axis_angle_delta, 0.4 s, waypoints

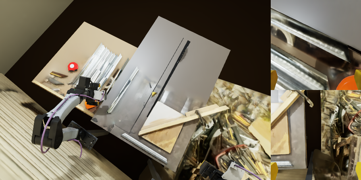R 273 -350 301, 44 0 -90, 3 -100 1, 93. L 275 372 27, 34 -15 -93, -85 -47 -24, 92. Camera 225 40 1017, 21 14 -97, 55 -83 0

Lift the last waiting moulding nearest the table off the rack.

right position: 0.0 0.0 0.0; gripper: 9.3
left position: 0.0 0.0 -2.6; rotation: -0.35 0.93 0.09 5.9; gripper: 9.3
